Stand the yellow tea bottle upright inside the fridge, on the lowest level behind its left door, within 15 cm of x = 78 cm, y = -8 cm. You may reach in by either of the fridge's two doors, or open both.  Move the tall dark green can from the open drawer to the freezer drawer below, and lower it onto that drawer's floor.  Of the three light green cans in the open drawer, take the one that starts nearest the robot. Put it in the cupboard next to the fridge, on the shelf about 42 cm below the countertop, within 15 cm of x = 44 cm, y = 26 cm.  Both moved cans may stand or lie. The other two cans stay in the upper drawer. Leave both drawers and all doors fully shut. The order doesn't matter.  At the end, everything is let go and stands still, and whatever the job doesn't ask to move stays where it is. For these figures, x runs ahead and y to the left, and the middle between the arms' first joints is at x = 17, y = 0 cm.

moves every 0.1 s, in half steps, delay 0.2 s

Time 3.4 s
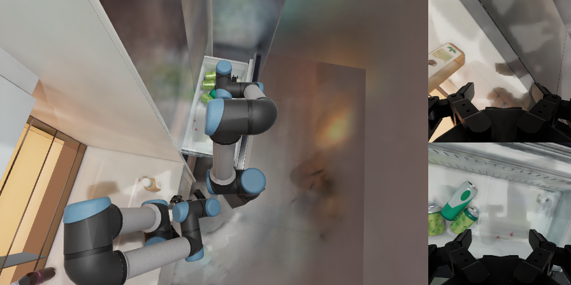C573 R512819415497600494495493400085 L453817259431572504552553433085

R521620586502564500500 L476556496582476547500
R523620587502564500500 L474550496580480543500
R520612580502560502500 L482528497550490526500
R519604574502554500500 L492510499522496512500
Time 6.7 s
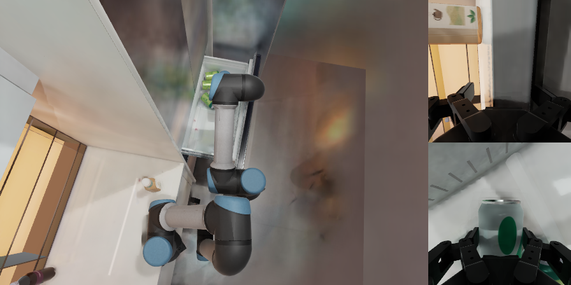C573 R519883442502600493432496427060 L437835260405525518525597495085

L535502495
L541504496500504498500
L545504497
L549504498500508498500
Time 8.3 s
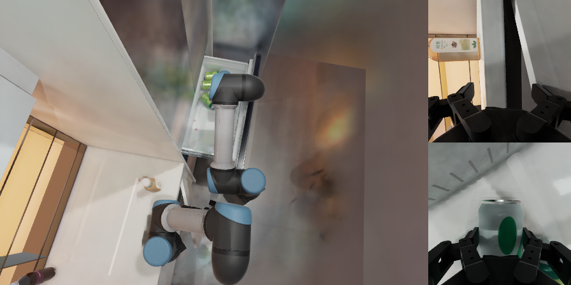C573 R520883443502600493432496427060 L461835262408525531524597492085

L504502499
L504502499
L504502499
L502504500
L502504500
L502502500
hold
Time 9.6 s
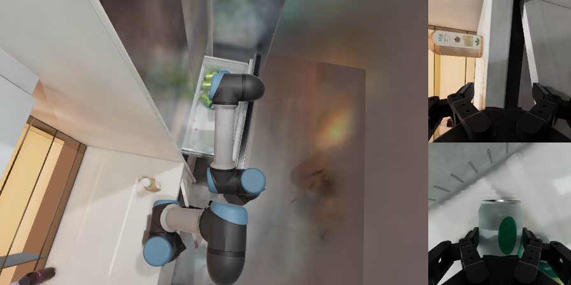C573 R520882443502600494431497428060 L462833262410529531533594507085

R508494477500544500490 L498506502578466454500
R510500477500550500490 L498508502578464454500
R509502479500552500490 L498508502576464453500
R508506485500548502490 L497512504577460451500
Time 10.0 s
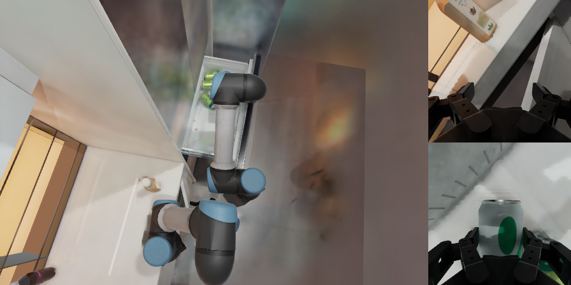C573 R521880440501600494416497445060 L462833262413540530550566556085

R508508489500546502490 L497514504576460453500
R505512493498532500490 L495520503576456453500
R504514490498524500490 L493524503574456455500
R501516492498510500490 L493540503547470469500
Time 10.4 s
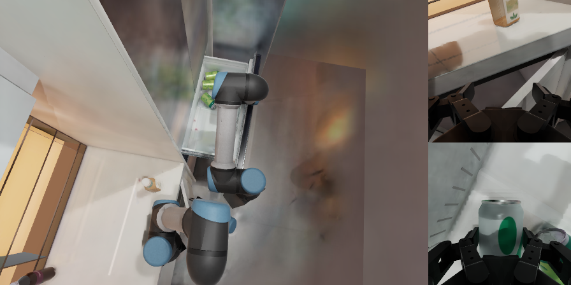C573 R522880438498600495404497472060 L461835262419551531543514589085

R499516492 L494552501521488485500
R499516492 L500540500
R498512489 L508516501500504500500
R497510491498500500522 L524500504500510500500
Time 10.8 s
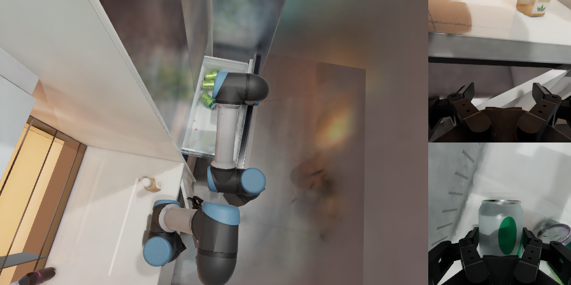C573 R523881438498600495402497479060 L461843262424556532528483595085

R497510491498500500522 L536498506500516500500
R499510494498500500522 L553500510500524500500
R499510492498500502517 L563500514500528500500
R497510491498500502505 L578500521500532500500
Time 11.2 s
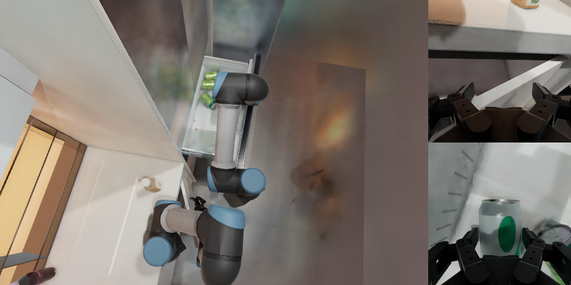C573 R523881438498600495402497479071 L465844263426556537534483593085

R498510489 L585500526500532500500
R499480492 L588500530500532500500
R499452494 L584500532500530500500
R499424496 L568500529500526500500
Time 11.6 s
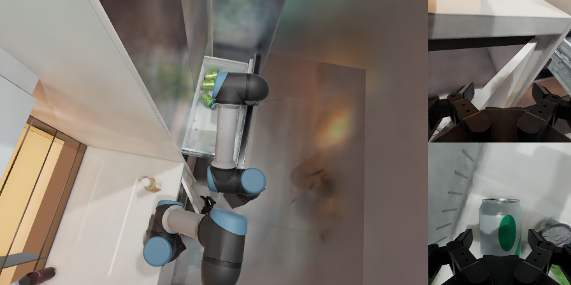C573 R523881438498600495402497479082 L479844267434556551551483584085

R496420499 L555500525500524500500
R454426511501478504500 L537500520500520500500
R413438525507456509500 L532500517500516500500
R379454533510440514500 L520502511500510500500
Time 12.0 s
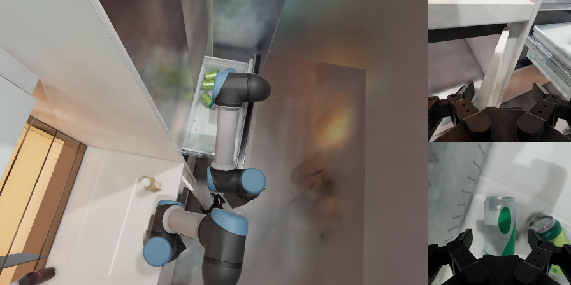C573 R522867439497600495402496478082 L491844272444556561564483575085

R377460537512440514500 L513502506500506500500
R383470534510444512500 L504466499503506505500
R392474529511448510500 L501432492505506509500
R435488514505470505500 L503396470513518520500
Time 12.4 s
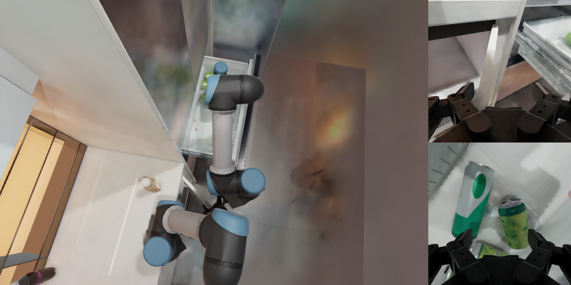C573 R503858446491600500416492446082 L494843274448556564569483571085

R471500502502488502500 L504386450517526531500
R499510492 L506378434524532540500
R499510492 L507380432526530541500
R500510490 L508392436525526536500
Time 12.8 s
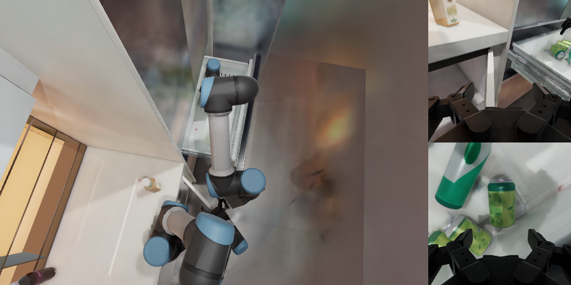C573 R492854450487599503427493432082 L494825268449542575579488561085

R499510492 L509404441523524532500
R499510492 L506444464513512518500
R499510492 L503478484507506507500
R499510492
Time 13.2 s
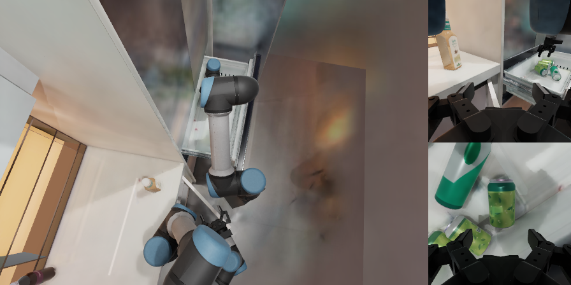C573 R492854450487599503427493432082 L496806257455519587589500546085

R499510492
R499510492
R499510492
R499510492
R499508494
R499506494
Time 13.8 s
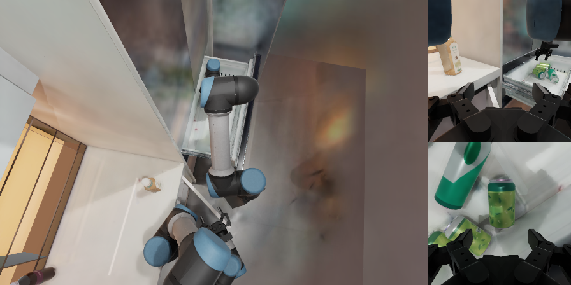C573 R492854450487599503427492432082 L496805256455517588589500545085

R499506496
R499504496
hold
hold
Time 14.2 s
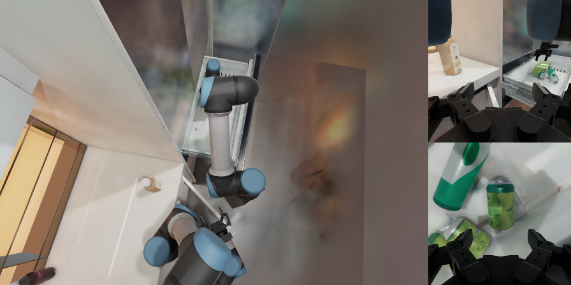C573 R492855449487599502427492432082 L496805256455517588589500545085

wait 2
R494540499500496500500
R488578496498492500500
R486594498498494500500
R488580498
R491568503
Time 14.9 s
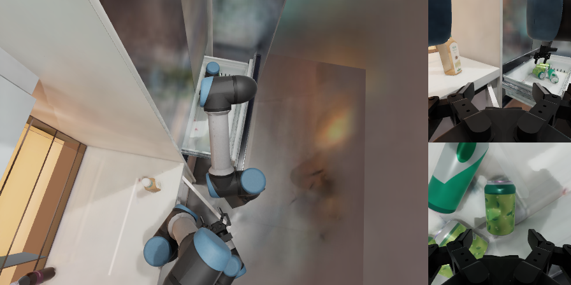C573 R491864449487599501429492430082 L496805256455517588589500545085

R491566503
R493562503
R492562501
R496540501502500498460
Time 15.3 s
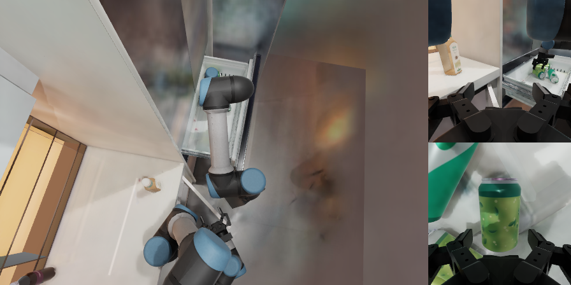C573 R489877449487599501429491430082 L496805256455517588589500545085

R498518502502500498460
R500500502500500500460
R500500502500500500460
R500496500500500500460
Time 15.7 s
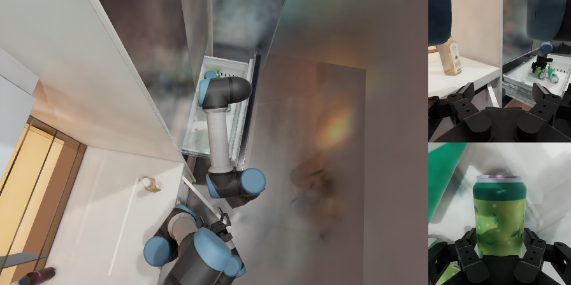C573 R488883449488599501429492430065 L496805256455517588589500545085

R500498502500500500460
R502496500500500500460
R502496502
R502496502
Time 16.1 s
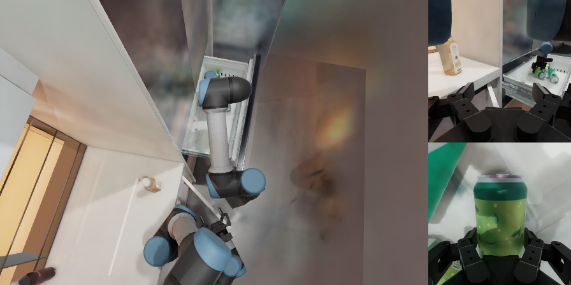C573 R488883449488599501429492430062 L496805256455517588589500545085

R499496504
R499496504
R499496504
R501496504
R501496504
R502496502
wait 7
R502464500
R504428501
R508402475494502501490
R512404447487504504490
R514422399475510504490
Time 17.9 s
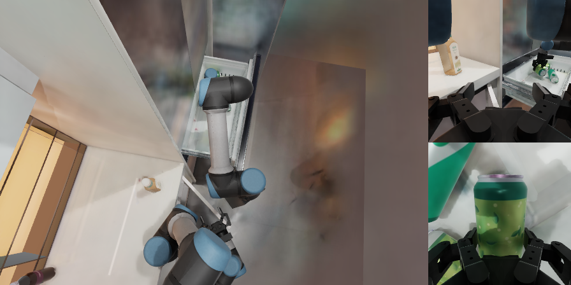C573 R489874448488599501429492430062 L496805256455517588589500545085

R510438374467512503490
R505456353462516500490
R501460352462516498490
R499464352462518496490
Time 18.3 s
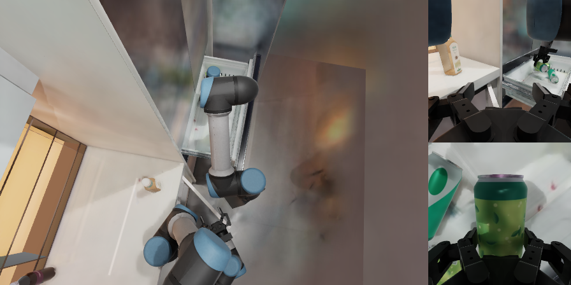C573 R491861430486598486425480436062 L496805256455517588589500545085

R497464352462516496490
R496464349462518494490
R496464349462516494490
R496464349463518492490
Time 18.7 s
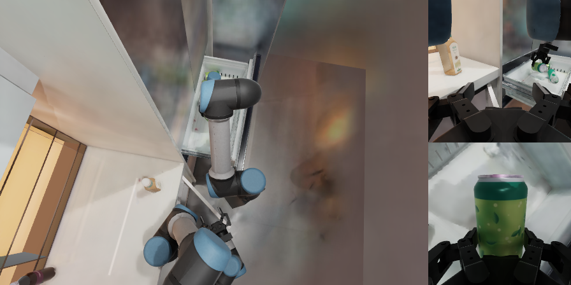C573 R491854403485592465419468451062 L496805256455517588589500545085

R496464349461516492490
R494464349461516490490
R494464349461516490490
R494464349463516488490
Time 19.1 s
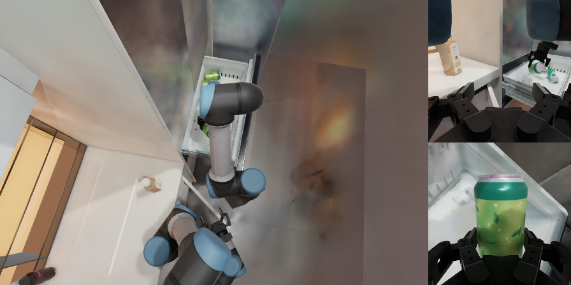C573 R491847376485582445413463469062 L496805256455517588589500545085

R494464349461516488490
R494464349462514486490
R494466349462514486490
R494466349462512486490
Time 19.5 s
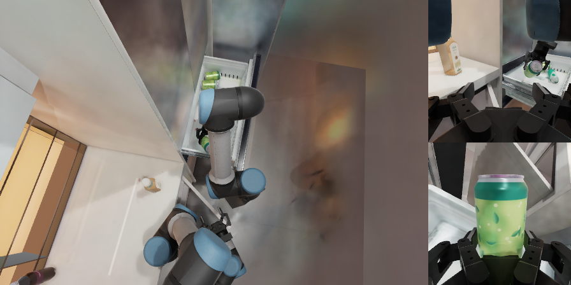C573 R490840349484568429408464487062 L496805256455517588589500545085

R494466349462512486490
R496466349462512484490
R496466349462510482490
R496464349460510482490
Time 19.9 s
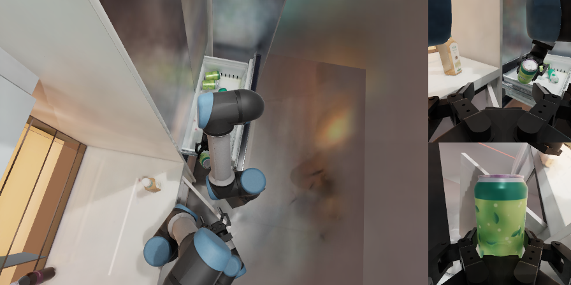C573 R489834322483551416404471502062 L496805256455517588589500545085

R496464349460508482490
R496462349458508481490
R498460350458506481490
R500460360460506482490
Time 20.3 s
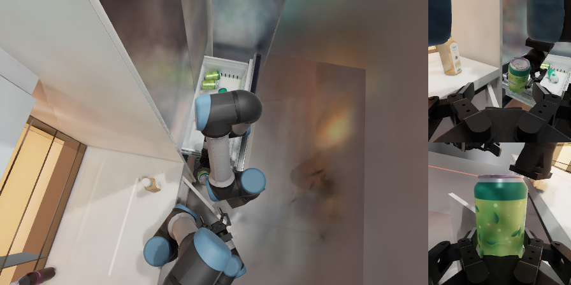C573 R488827295482532407402484514062 L496805256455517588589500545085

R501460368462504484490
R501474419477502490490
R500488464488502496490
R501498496
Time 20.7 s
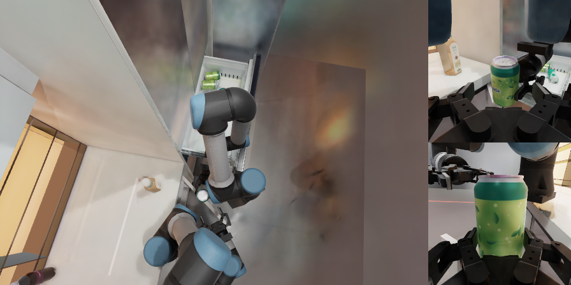C573 R488821272481512403402498519062 L496805256455517588589500545085

R501498496
R503498494
R501498496
R501498496
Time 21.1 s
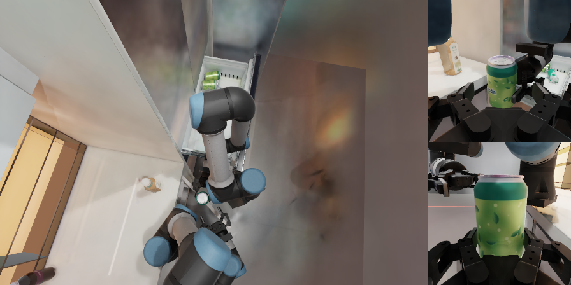C573 R487820270480510402402499520062 L496805256455517588589500545085

R501498496
R503498496
R501498496
R501498496 L488504522
R501498496 L477508545
R503498496 L466512563502500500500
R501498496 L466514563
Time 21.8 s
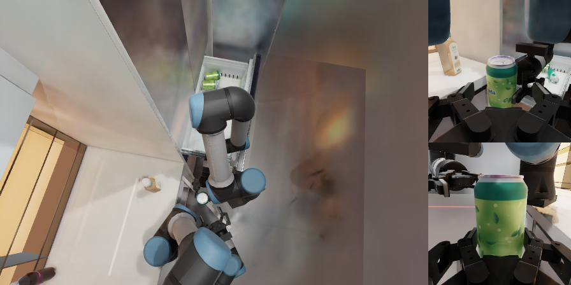C573 R487820270480510402402499520062 L495805258455517588589500545085

R501498496 L466514563504500501500
R501498496 L468514564
R501498496 L479508541504500501460
R501498496 L491504517502498500460
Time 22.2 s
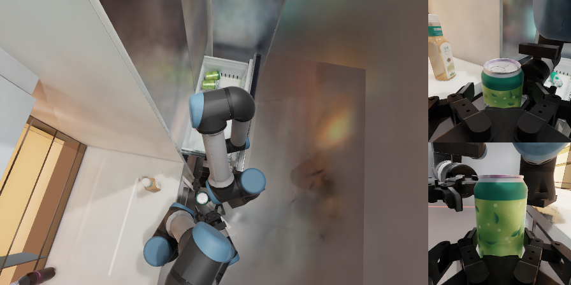C573 R487820270480510402402499520062 L489808270456515588589500545085

R501498496 L500500500500498500460
L500500500498498500460
R501498496 L500500500498500498460
L500500500500500498460
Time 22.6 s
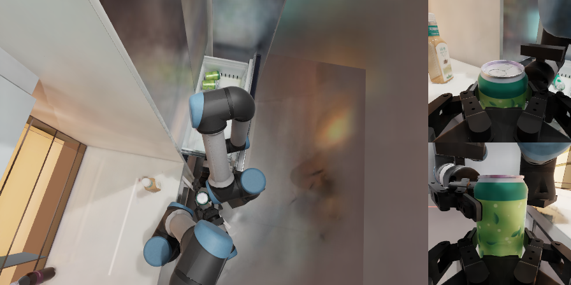C573 R488820269480510402402499520062 L487808273455514588589499545063

L500500500500500498460
hold
hold
hold
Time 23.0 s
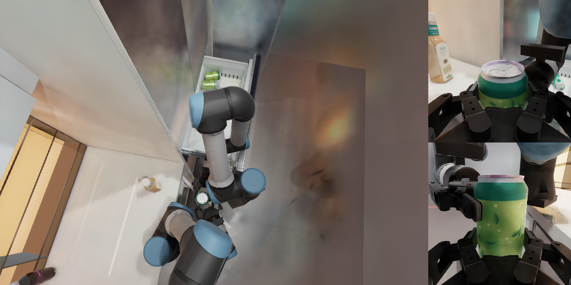C573 R488820269480510402402500520062 L487808273455514588589499545063

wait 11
R500498498498498500522
R500498498498498500522
R501498496500500500522
R503498496500500500518
R502500498500500500506
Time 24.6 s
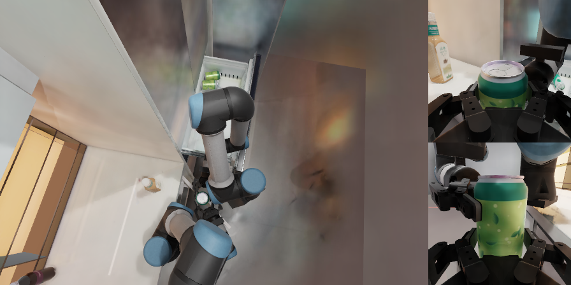C573 R487820269481509402402500519073 L487808273455514588589499545063

hold
hold
hold
hold
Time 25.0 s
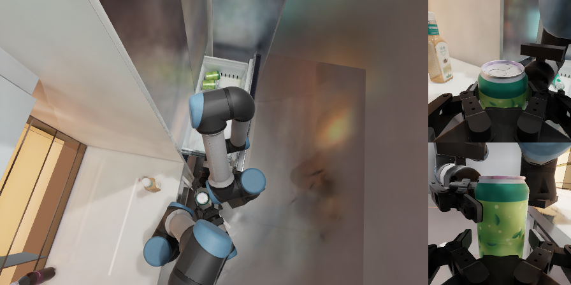C573 R488820269481510402402500519084 L487808273455515588589499545063

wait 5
R509494546
R518490592
R525498638510500502500 L521492459
R527512646518498503500 L542484416
R528528654532498503500 L518522385499490506490
R528536652536496504500 L479566389498478512490
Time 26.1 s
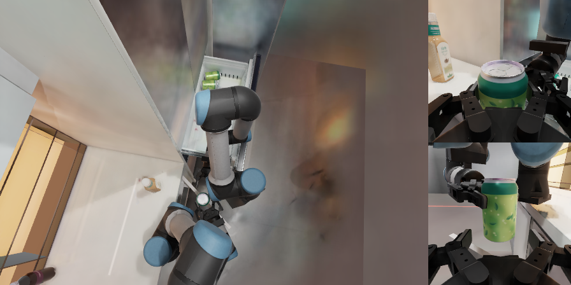C573 R491819286481512403402499519084 L489808269455515588589499545063

R528540652542496505500 L439610413500470514490
R528542652542494505500 L430622432500470512490
R528542652544494505500 L424634455501470506490
R528542654542494503500 L427638460502470502490
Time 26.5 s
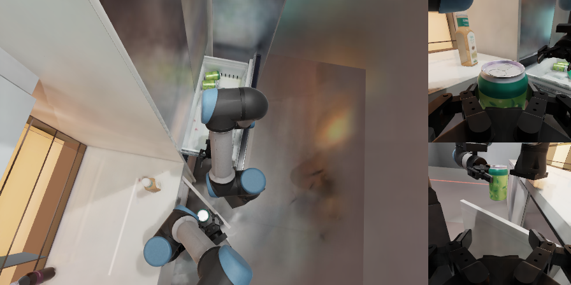C573 R496826314483533407401492515084 L485820251443512581582504557063

R528540654542494503500 L432642469504472499490
R528538654542494503500 L434644471504472499490
R528538652540494502500 L437646478502472498490
R528538654540494500500 L438648480501472496490
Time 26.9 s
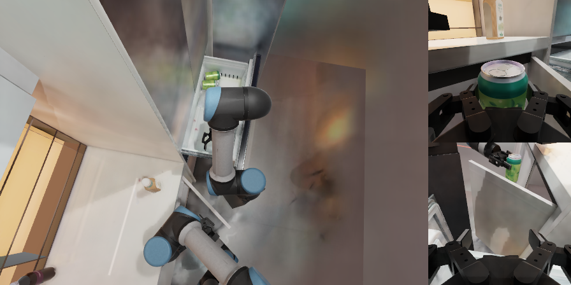C573 R501834341486557419401487508084 L472846244429511569570504571063

R528536654538492500500 L440648482501472496490
R528534654538492500500 L440648482501472494490
R530534655538492500500 L440650482501472496490
R532534655539492498500 L440650482501472494490
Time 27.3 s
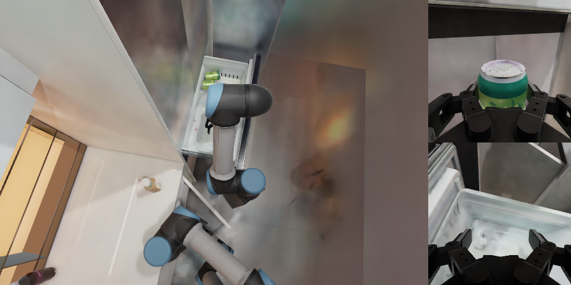C573 R506841370489575435401485500084 L461873240418513556556502583063

R532532653537492498500 L446640485499474496490
R530532655537492498500 L450630486499476494490
R530530655537492498500 L469578493498486498490
R532530657537492496500 L482532497
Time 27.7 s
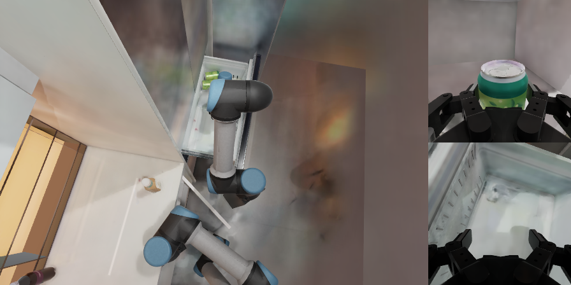C573 R512847398492589455401487492084 L451899237410517541541501591063

R532526655537492496500 L496500501
R532526655537492496500
R530524644535494495500
R529522636531494495500 L496500501
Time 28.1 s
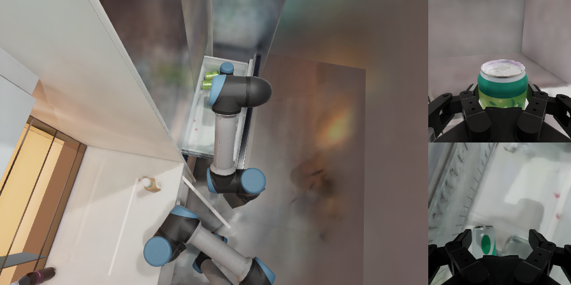C573 R517852426496597477402492484084 L449906236409518537537501593063

R517514582519496497500 L496500501
R507506533508498499500
hold
hold
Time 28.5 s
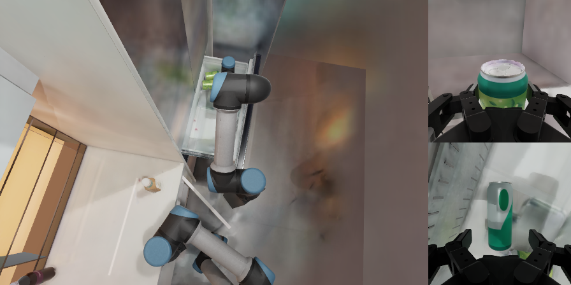C573 R522855447499600493402498479084 L448906236409518537537501593063

hold
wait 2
R500538502 L457496526502496502490
R498576502 L415494549503490505490
R498594500 L382500568503486505490
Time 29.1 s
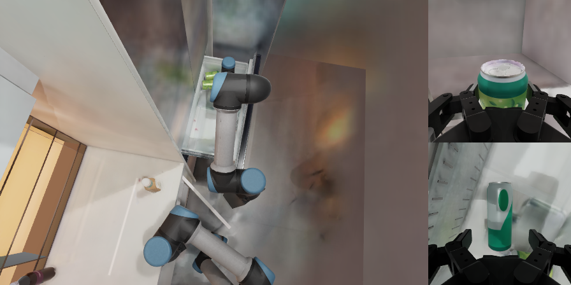C573 R522856447499600494402498480084 L447906237409517537537501593063

R499580496 L380508568502486502490
R499570496 L382524566498488498490
R499566496 L385532563499488496490
R498564498 L427524539499492496490
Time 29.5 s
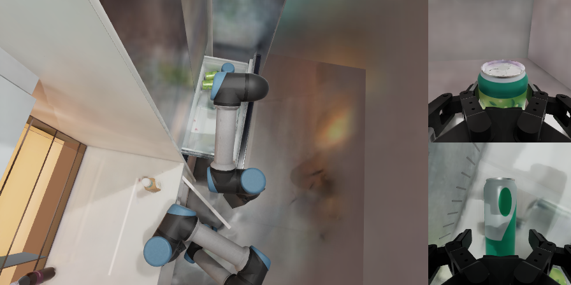C573 R521870447499600494402498480084 L428908248406515530530500595063

R499564496 L467508517
R498542498500500500460
R498520500500500500460
R498502502500500500460
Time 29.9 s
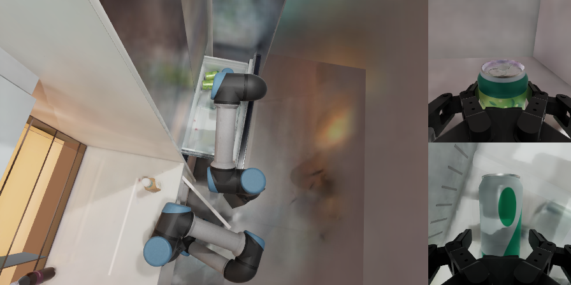C573 R521881446499600494402498480084 L416911254405518525526500597063

R498502500498498500460
R498502500498498500460
R498502500500500500460
R498502500500500500460
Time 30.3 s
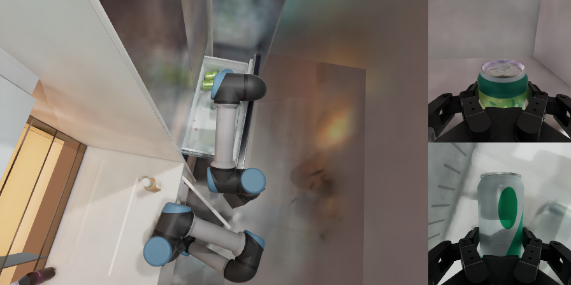C573 R521882446499600493402498480060 L416911254405517525526500597063

hold
hold
hold
hold
